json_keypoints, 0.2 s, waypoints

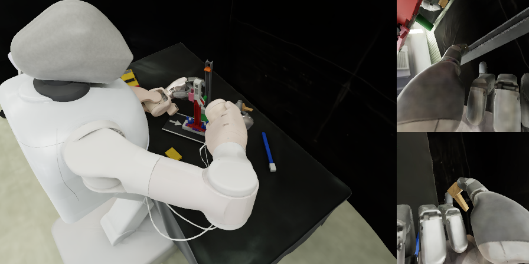R 528 -139 203, 61 74 -29, -15 47 87, 23, tips -44 -81 198, -42 -112 197, -22 -78 97, -3 -80 91, 16 -85 80. L 508 80 141, 57 -82 0, 82 57 -3, 40, tips -46 73 197, -45 122 197, -25 78 97, -3 80 93, 15 86 83. Camera -18 -594 950, 36 49 -79, 80 -61 -1
{"right": {"points": [454.3, -227.0, 237.5, 530.8, -148.6, 184.0, 524.2, -128.5, 221.1], "thumb": [-44.2, -81.2, 197.7], "index": [-41.8, -111.8, 196.9], "middle": [-21.8, -78.3, 97.3], "ring": [-2.6, -79.6, 90.7], "little": [15.7, -85.5, 80.2]}, "left": {"points": [440.3, 179.2, 140.4, 532.9, 97.3, 139.7, 483.8, 63.5, 141.3], "thumb": [-46.4, 73.0, 197.0], "index": [-44.7, 121.9, 197.5], "middle": [-24.6, 78.4, 97.5], "ring": [-2.9, 80.1, 93.4], "little": [15.0, 85.5, 82.9]}}

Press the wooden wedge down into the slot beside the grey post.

{"right": {"points": [467.3, -218.6, 262.6, 544.2, -134.4, 222.6, 536.2, -120.9, 245.1]}, "left": {"points": [440.8, 179.5, 140.9, 533.8, 97.7, 138.6, 483.0, 63.0, 140.2], "thumb": [-46.4, 73.1, 197.0], "index": [-44.5, 121.3, 197.4], "middle": [-24.7, 78.4, 97.4]}}
